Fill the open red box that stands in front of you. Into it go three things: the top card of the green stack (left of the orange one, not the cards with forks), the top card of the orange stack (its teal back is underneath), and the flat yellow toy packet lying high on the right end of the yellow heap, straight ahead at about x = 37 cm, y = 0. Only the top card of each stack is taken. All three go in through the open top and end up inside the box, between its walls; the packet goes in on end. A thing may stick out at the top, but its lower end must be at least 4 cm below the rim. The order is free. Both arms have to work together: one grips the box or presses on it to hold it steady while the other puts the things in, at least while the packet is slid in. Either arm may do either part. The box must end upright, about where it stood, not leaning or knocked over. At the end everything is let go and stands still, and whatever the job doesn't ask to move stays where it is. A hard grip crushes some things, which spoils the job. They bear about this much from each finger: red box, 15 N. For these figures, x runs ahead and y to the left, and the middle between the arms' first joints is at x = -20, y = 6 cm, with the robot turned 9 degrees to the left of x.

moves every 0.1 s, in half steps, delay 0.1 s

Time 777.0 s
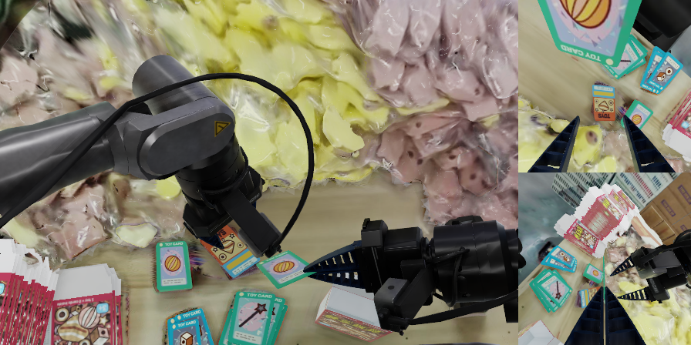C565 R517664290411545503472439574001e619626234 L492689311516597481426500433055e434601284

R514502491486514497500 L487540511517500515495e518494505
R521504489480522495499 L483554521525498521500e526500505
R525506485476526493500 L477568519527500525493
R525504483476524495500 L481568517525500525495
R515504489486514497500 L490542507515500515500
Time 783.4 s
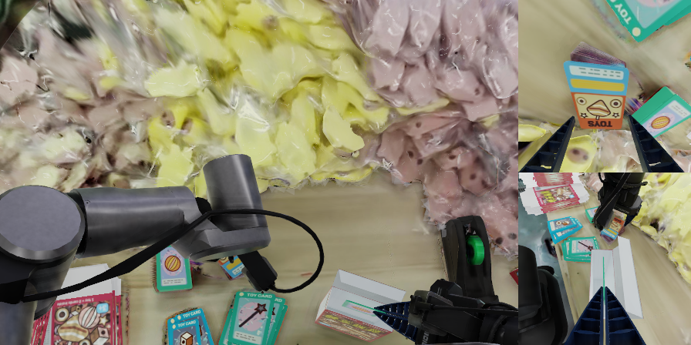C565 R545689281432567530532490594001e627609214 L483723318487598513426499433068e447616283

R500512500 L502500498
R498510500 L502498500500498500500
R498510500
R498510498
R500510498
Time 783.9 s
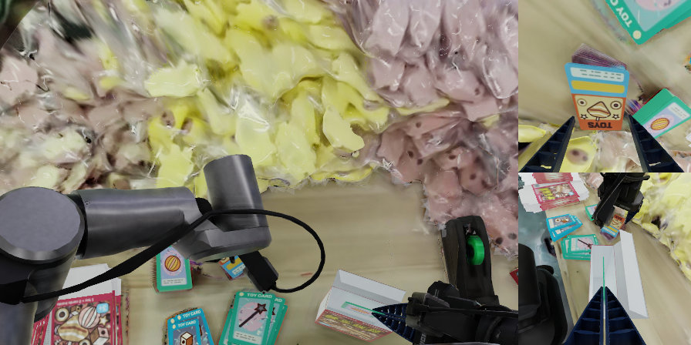C565 R545692281432567530532491594001e626611213 L484723318488598512427499432068e447617282

R500504500500500500514
R498502500500500500507
hold
hold
hold
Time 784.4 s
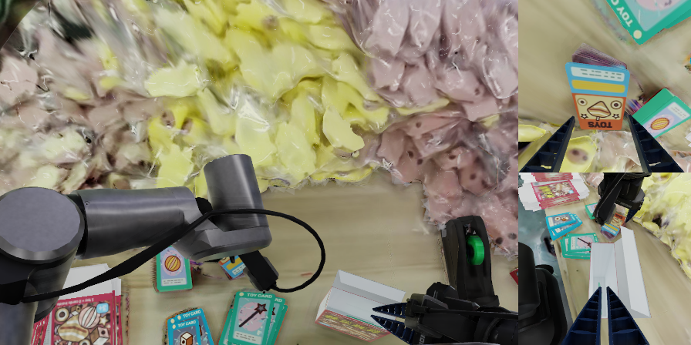C565 R545693281432567530532490594006e626612213 L483723318487598512427499432068e447617282

hold
hold
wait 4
L500500500500500500481
L500500500500500500481
L500500500500500500489
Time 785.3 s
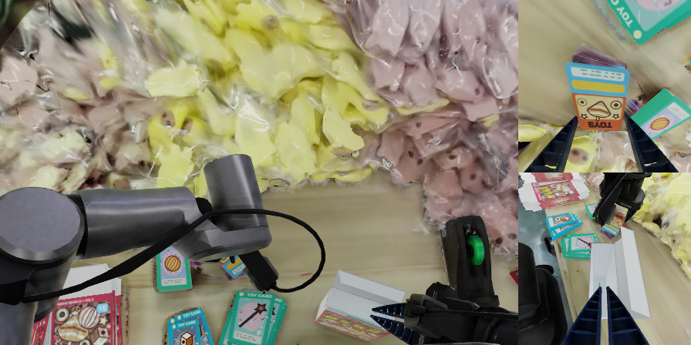C565 R544693281432567530532490594006e626612213 L483723318487598512427499432058e447617282

L500500500500500500495
L500500500500500500495
L500500500500500500495
R506472498 L502478498500500500505
R510442497 L502454498
R506446500506492500500 L514436491493500490500
R498464502512486501500 L523434481485502483500
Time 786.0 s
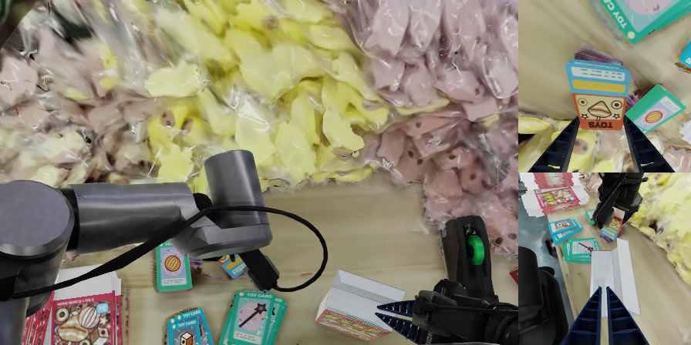C565 R545686281431566530531490594006e627607213 L484717317488599511427499432055e445614283

R496476504510488501500 L521444483485502485500
R490478507512484503500 L521444479483502483500
R486478509516478503500 L525438473481502481500
R487482513516482503500 L523442479483502483500
R487480513518482503505 L525442479483502483500
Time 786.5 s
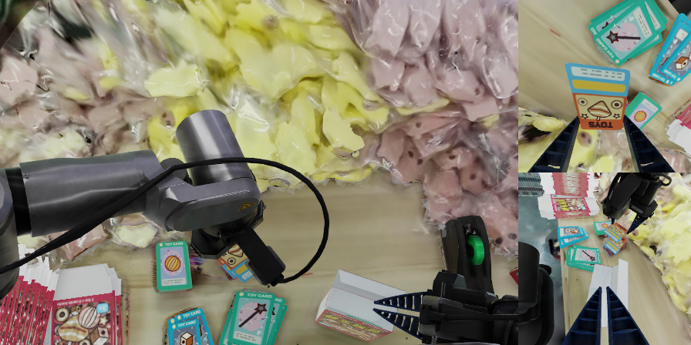C565 R542679282425561526517479596006e627608212 L490703310503600495426499433055e437606284

R485478513518480503505 L525438475479502481500
R487480515516482503500 L523442479483502483500
R485480515518480503500 L523444479483500483500
R485480513518478503500 L525438473481502481500
R485482511516482503500 L523444479483502483500
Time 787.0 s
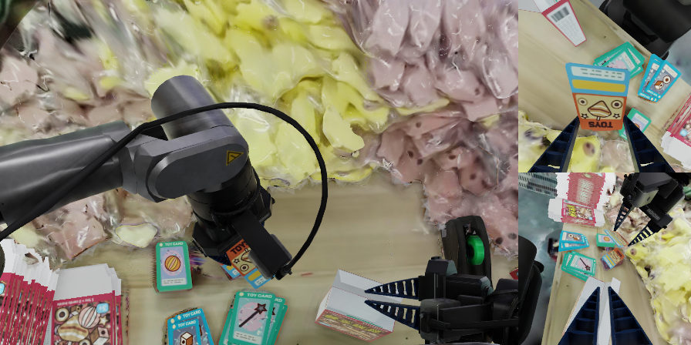C565 R538674284419555521500464593010e625614214 L496688303518596477424499435055e433603283

R485482511516482503505 L521444479481502483500
R483480511518478505505 L525440473479502481500e496478502
R485480513516480503500 L523444477483500483500e496474502
R483478513518478503500 L508470492492500494500
R479472513524472505500e484534533 L500492500
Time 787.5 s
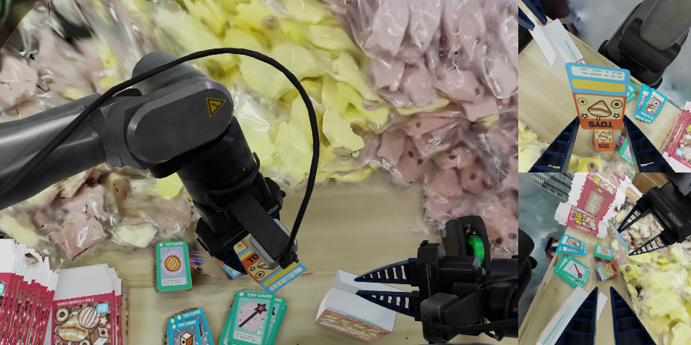C565 R534670287415550514484450585015e623620219 L502675297531587462423500436055e432599284

R475470517524470505505
R475468519524470505505 Le502478502
R477472517524472505505 Le502474502
R481476515520476505500 L496500504
R485482511516482503500
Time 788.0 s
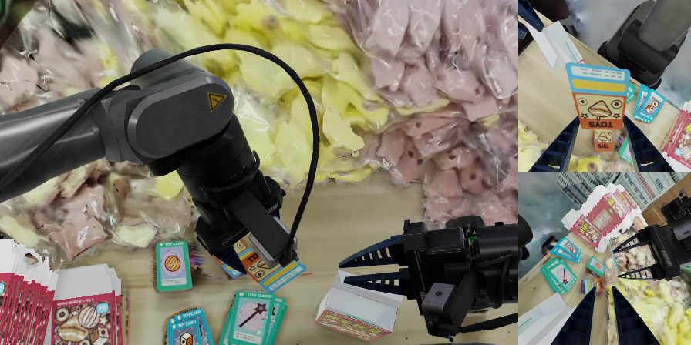C565 R528663290411545501467433566020e620626229 L502674297531587461423499436055e433597284

R492488508508490500500
R494492504506492500500
R494492504508490502500 Le502478502
R494492504508490502500 Le504476502
R496492504506492500500 L498500504
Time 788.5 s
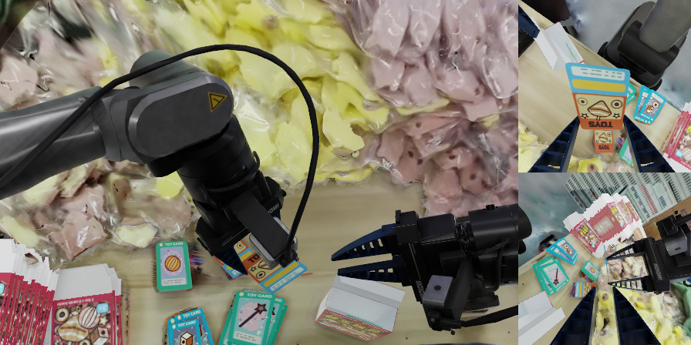C565 R526660292410544496462427557021e618628234 L502674297531587461423499436055e433595284

R496492504506492500500
R494492504506490502500
R494494504506492502500
R496496504
Le500486500
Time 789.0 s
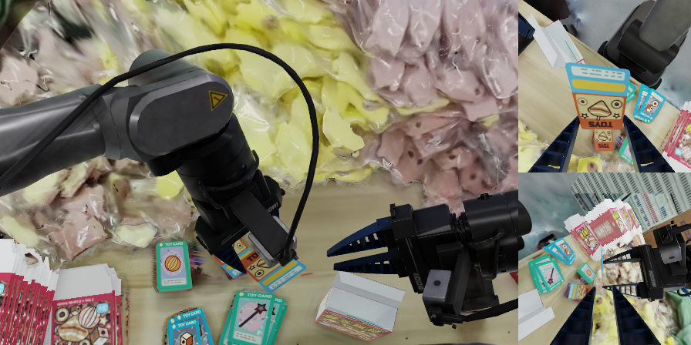C565 R524658293410543492459423550021e617629238 L502674297531587461423499436055e433594284

Le500488500
hold
hold
hold
hold
hold
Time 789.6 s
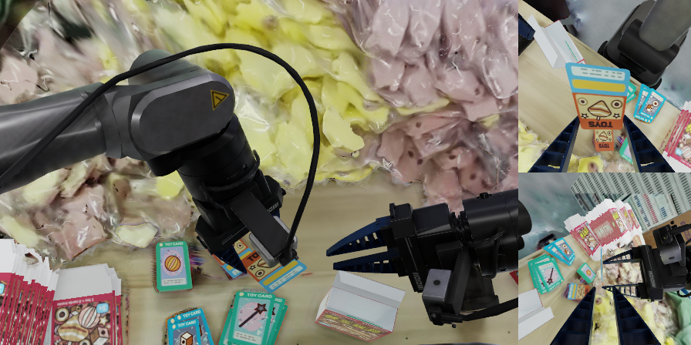C565 R524658293410543492459423550021e616629238 L502674297531587461423499436055e434593284

hold
hold
R478512497
R454522494500498500500
R438524491500496502495
R438524493500498502495
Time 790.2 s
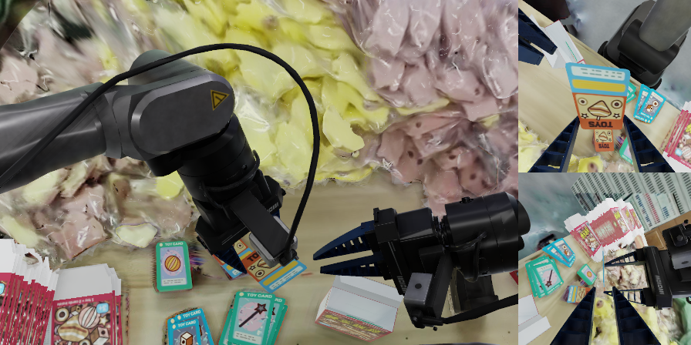C565 R519661292410543492458424550020e614631239 L502674297531587461423499436055e434593284

R462514496500498500481
R486502497500498500483
R498496502502500500494
hold
hold
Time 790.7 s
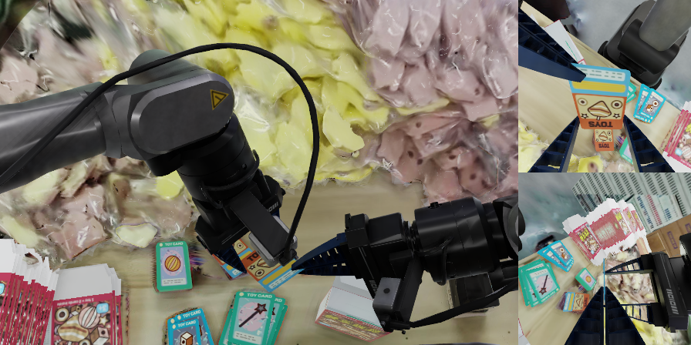C565 R513664291410543490458424549001e611634242 L502674298531587461423499436055e434593284

hold
L500500498500500498514
L500500498500500498511
L500500498500500500506e502492500
Le502492500
hold
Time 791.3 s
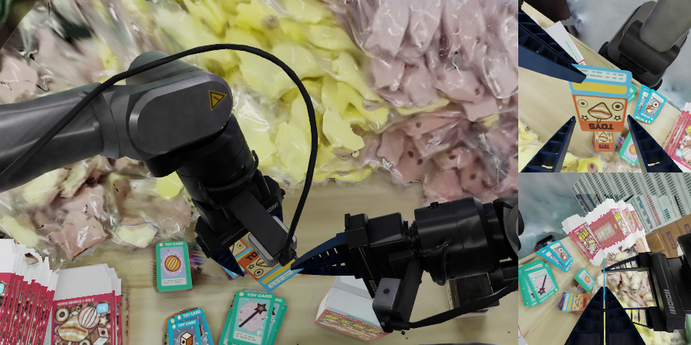C565 R512664291410543491458423549001e611634241 L502674297532587462423500436066e434592284

hold
L485504515
L472508531
R510502495488512497500 L470504537504498496500
R518502491478522497500 L474496533506500492500
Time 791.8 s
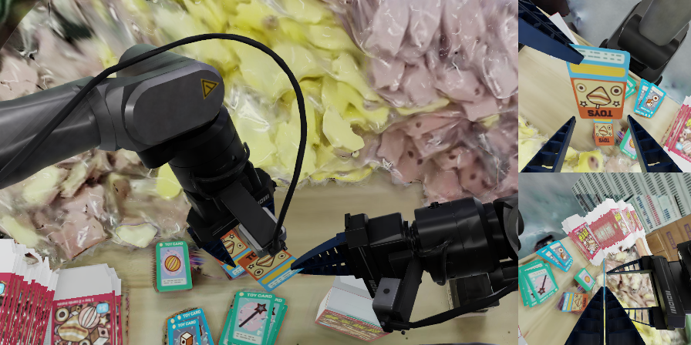C565 R513664291410543492459424551001e612634241 L498675301532587462423501437066e433592284

R523502485476524495500 L476486531517502487493
R521502485476526495500 L481480527525504481493
R521502485478526495500 L483476521527506477490
R521502483476526495500 L485476521527504477494
R521502483476524495500 L485474521527504477492
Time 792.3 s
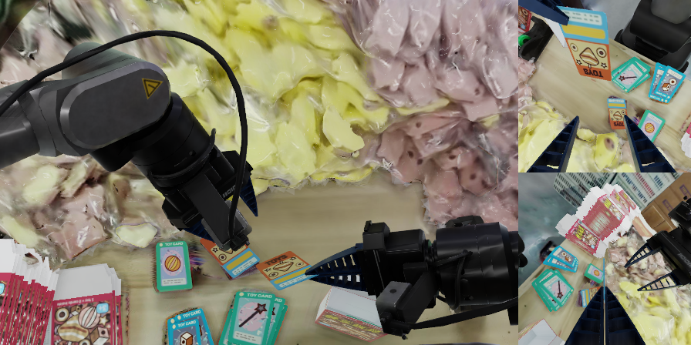C565 R518664289411546503471439574001e618628232 L494671308544587477422524442056e421591279

R521502483476524495500 L485474521527506477494
R523504485476526495500 L483474521527506477491
R523502485476526495500e516472469 L483476519527504477494
R523502485476524495500e513472473 L483476519525504477492
R521502487476524495500 L485474519525504477494
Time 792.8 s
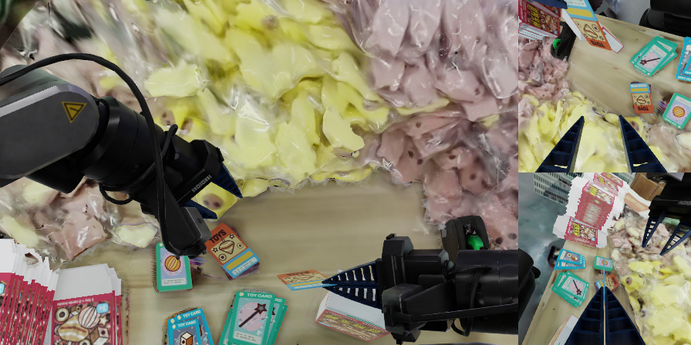C565 R523664286415552513489459591001e623620224 L490664314560580495427553457043e406590269

R527504487476524495500 L485474521525504477491
R533502486476524495500 L483474519525504477494
R541504486476526495500 L483476519525504477492
R545504486476526493500 L483476519525504477494
R545506486478524495500 L489486511515500487500
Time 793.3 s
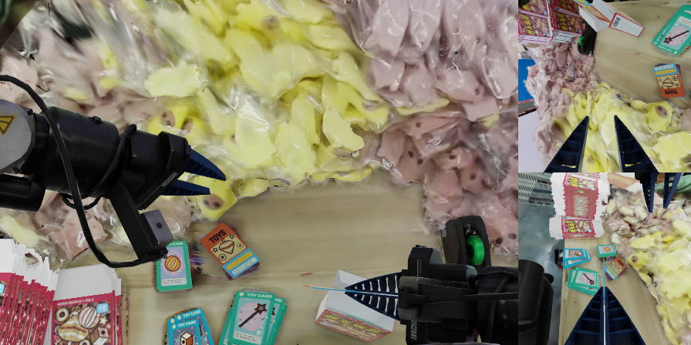C565 R531664283422558521511480597001e627610219 L486657319575565509438575477030e397594260

R539504490482518495500 L496498506
R532504492484516497500 L502498500
R518502495492508498500
R514502495492506498500
R514502495490508497499
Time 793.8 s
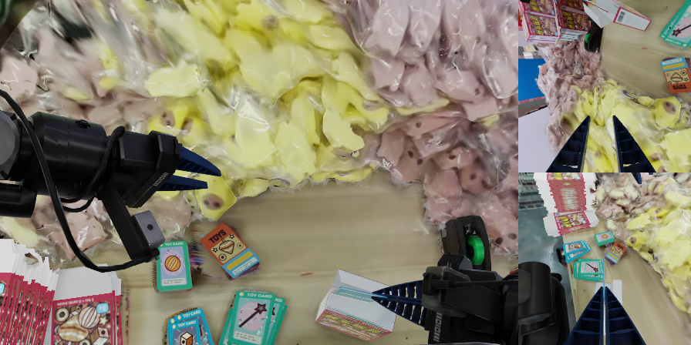C565 R539664282426563524524492597001e628602214 L486656320578562512441578480029e395596258

R514502495492508498499e499498488
R512502495494506498499e499502488
R510500497494504500499
R510502497494504500499
R512502499494506500499
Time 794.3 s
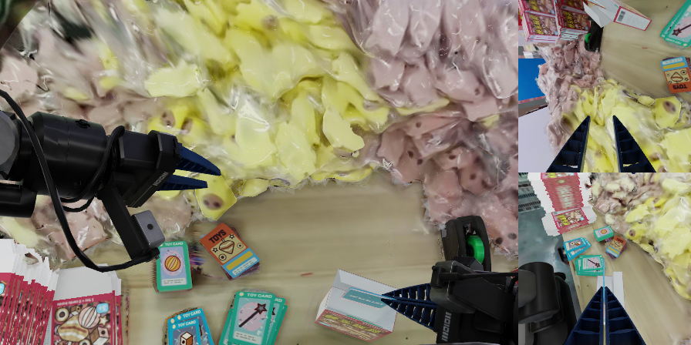C565 R542665281429566524529498596001e628601212 L486656320578562512441578480029e395595258

R510502497494506498499
R506502498
hold
hold
hold
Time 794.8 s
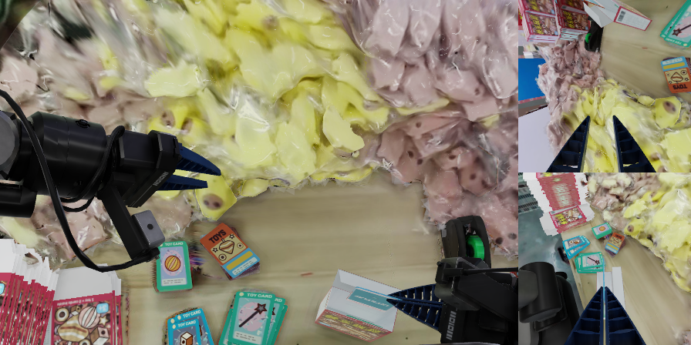C565 R544665281430567524532500595001e628601211 L486656320578562512441578480029e395595258

R500528498502500500499
R500556498504500500499
R500572496504500498499
R500570498506500498499
R500552498
R500544498504502500499
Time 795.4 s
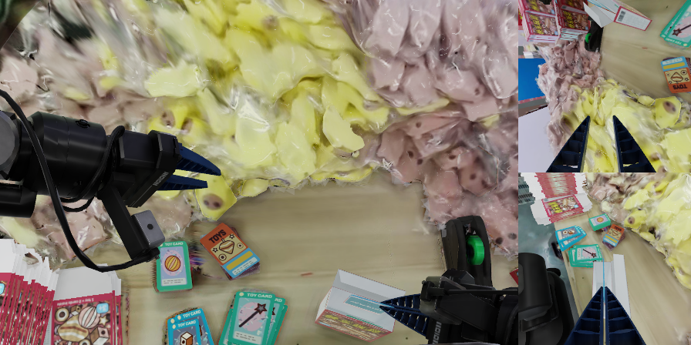C565 R544679281431567527532495595001e627606211 L486656320578562512441578480029e395595258

R500542502506502498499
R498538498504500500499
R498530500504500500499
R498516500
R498514500
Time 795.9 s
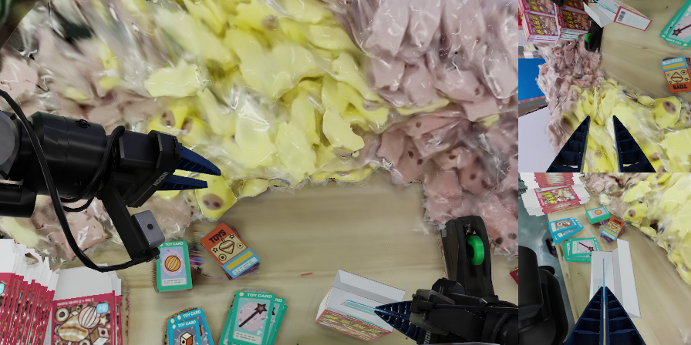C565 R545688281432567530532491594001e625613209 L486656320578562512441578480029e395595258

R500514500e492520492
R500516500
R498514500
R498514500
R498514498
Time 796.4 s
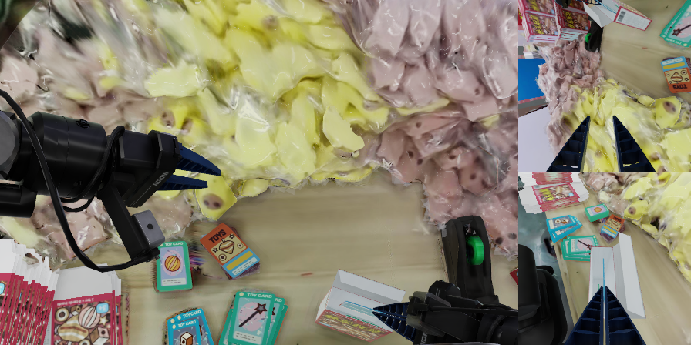C565 R545691281432567530532490594001e624616208 L486656320578562512441578480029e395595258

R500514498
R500508498500500500514
R498502498500500500507
hold
hold
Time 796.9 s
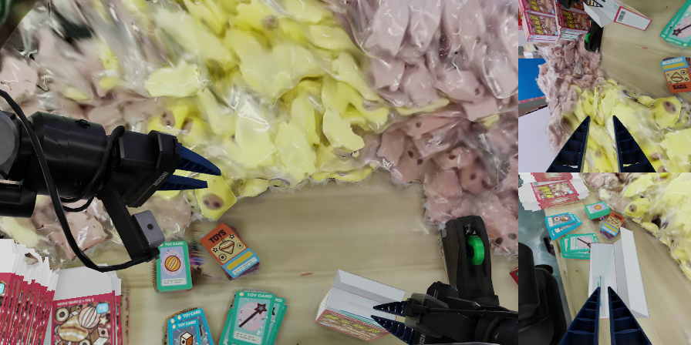C565 R545693281432567530532490594008e623617208 L486656320578562512441578480029e395595258

hold
hold
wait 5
R506472498
R510444497
R509444512498510502500
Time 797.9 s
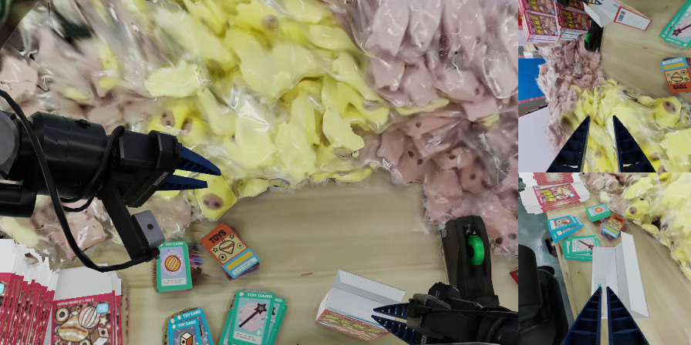C565 R545689280431566530533491594006e624616207 L486656320578562512441578480029e395595258

R505456524494520506500
R498464536494528508509
R496470544494534508509
R492470546493534510511
R491468550493534512507
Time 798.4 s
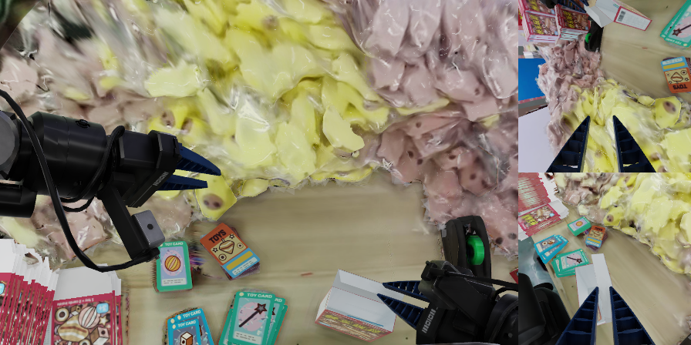C565 R545679288436565541555500584015e624613207 L486656320578562512441578480029e395595258

R491472550491536512510
R491474552493536512507
R489478554493534512510
R491482556493534510507
R489488558493536510512
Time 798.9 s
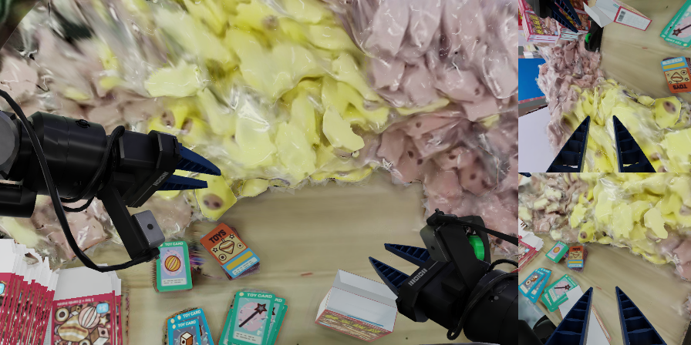C565 R544675300446563556578513561030e616629207 L486656320578562512441578480029e395595258

R487490557493536512509
R485496559491534514514
R487502561491534512510
R489506562491536512514e423564548
R487508559491536514509
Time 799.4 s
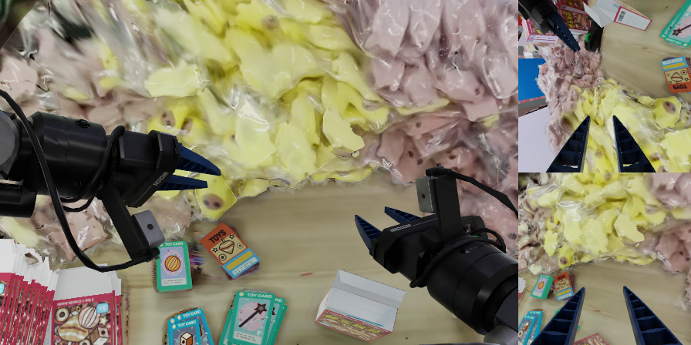C565 R542675315461564566592525530050e602647216 L486656320578562512441578480029e395595258

R487508559491536514513
R487508559489534511509
R487508559489534511514
R487508561491536512510
R487510559491536512514
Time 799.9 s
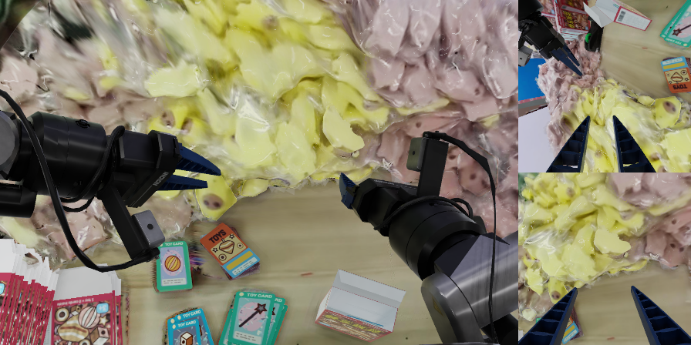C565 R541677330478567571593536496071e583657229 L486656320578562512441578480029e395595258

R487510559489534511509e454500568
R487510559489534511513e460492570
R491508560491534510509
R489512554489534509514
R493514552485528513510
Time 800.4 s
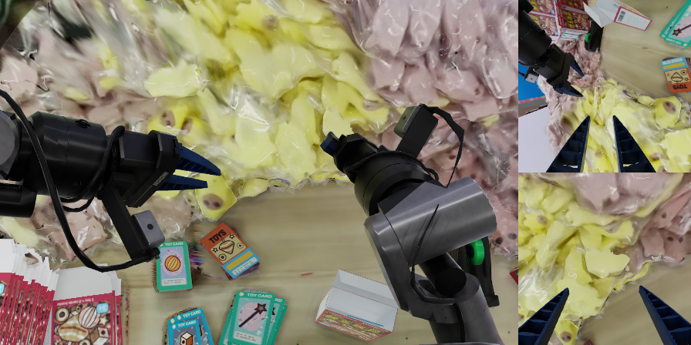C565 R539681344493572569581544462091e571657243 L486656320578562512441578480029e395595258

R500504534492512508506
R501498512498504504500
hold
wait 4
R507516514488504501500
R511526527480506505500
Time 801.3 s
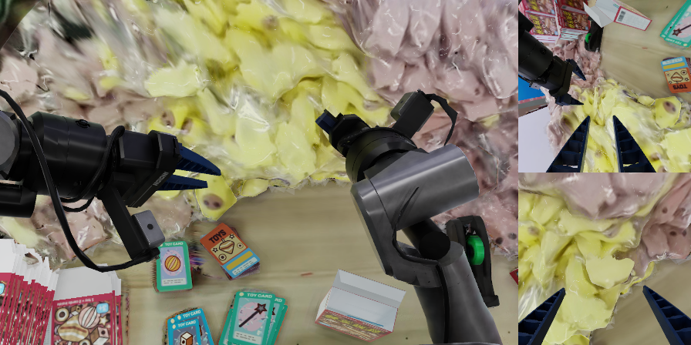C565 R539682350496576565575545452099e567654251 L486656320578562512441578480029e395595258

R508520530482506505500
R505508518492502504500
R501508514492502504500
R503512516490502503500
R505508516492502502500
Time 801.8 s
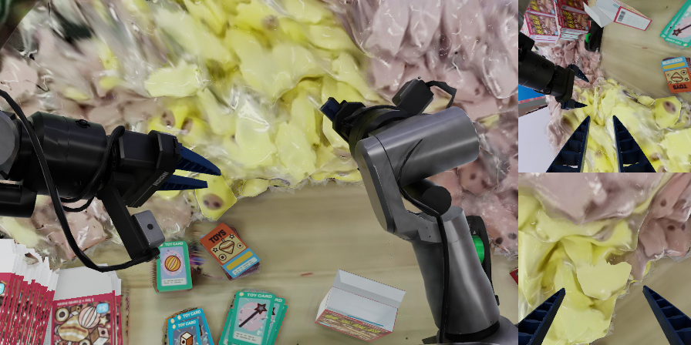C565 R540687355495583555572541445099e566650260 L486656320578562512441578480029e395595258

R505506514494502502500
R505506512494502502500e509484520
R505506512494502502500e509482520
R505506512494502502500
R501506512494502502500
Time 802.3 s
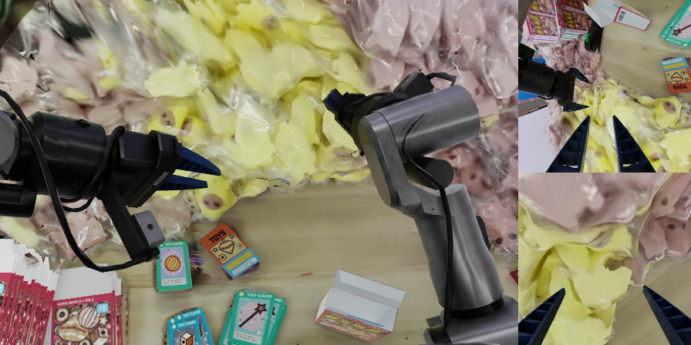C565 R541690357494587550571539441099e566646265 L486656320578562512441578480029e395595258

R504502508
R502498504
hold
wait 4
R498504502
R496508504500498502500
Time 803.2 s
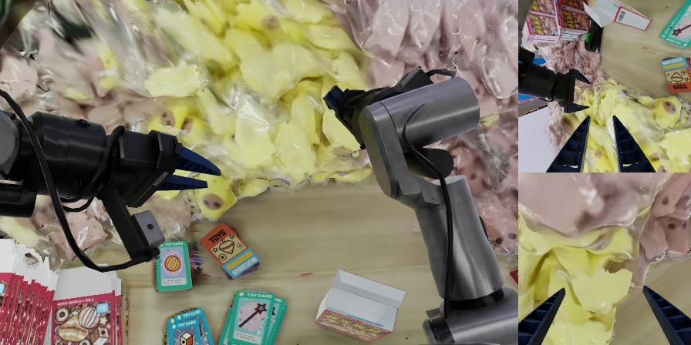C565 R541690359494588548570538439099e565645267 L486656320578562512441578480029e395595258

R494514504
R494514504498498502500
R494512502
R492512502496498502500
R492512502
